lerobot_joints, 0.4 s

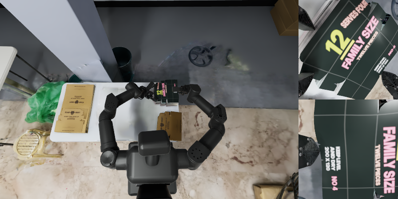R joints -71 -50 89 -81 -6 29 50, 585 -288 81, 26 10 -96, 97 -2 26, 0. L joints 98 164 72 -63 87 36 -20, 527 -47 71, 8 -59 -81, -83 -49 28, 85. Camera 64 12 1314, 33 0 -94, 0 -100 0
{"right_j1.pos": -71.5, "right_j2.pos": -49.8, "right_j3.pos": 88.6, "right_j4.pos": -80.9, "right_j5.pos": -6.3, "right_j6.pos": 29.0, "right_j7.pos": 50.2, "right_grip.pos": 0, "left_j1.pos": 97.6, "left_j2.pos": 163.6, "left_j3.pos": 72.4, "left_j4.pos": -62.9, "left_j5.pos": 86.7, "left_j6.pos": 35.5, "left_j7.pos": -20.3, "left_grip.pos": 79}

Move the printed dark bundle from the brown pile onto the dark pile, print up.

{"right_j1.pos": -71.5, "right_j2.pos": -49.8, "right_j3.pos": 88.9, "right_j4.pos": -81.0, "right_j5.pos": -6.1, "right_j6.pos": 28.8, "right_j7.pos": 50.1, "right_grip.pos": 0, "left_j1.pos": 97.5, "left_j2.pos": 163.1, "left_j3.pos": 72.2, "left_j4.pos": -63.3, "left_j5.pos": 86.7, "left_j6.pos": 35.4, "left_j7.pos": -20.3, "left_grip.pos": 77}
